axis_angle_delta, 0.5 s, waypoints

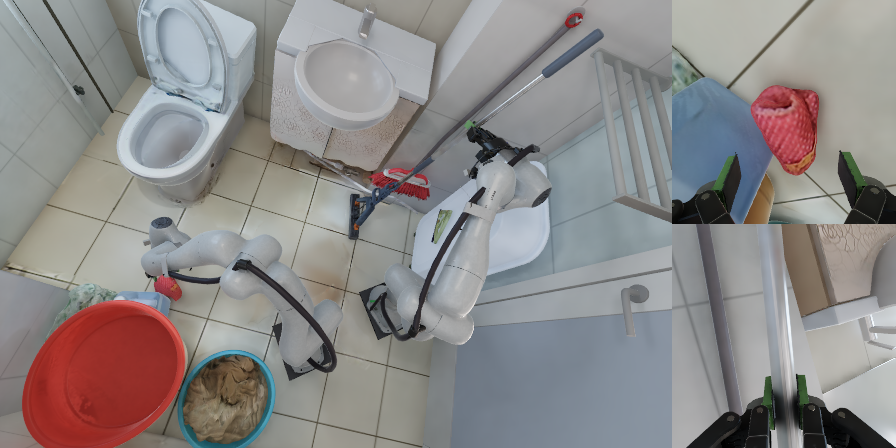R 424 -447 873, 94 -11 -33, 19 95 24, 21. L 447 675 115, -30 24 -92, 21 -93 -31, 88. Camera 27 414 1599, 26 -34 -90, -37 -90 24

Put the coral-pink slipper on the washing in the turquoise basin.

right position: -1.8 -4.4 -2.7; rotation: 0.91 -0.24 0.34 4.6; gripper: 0.0
left position: -1.0 1.3 -5.1; rotation: -0.98 0.10 -0.16 0.7
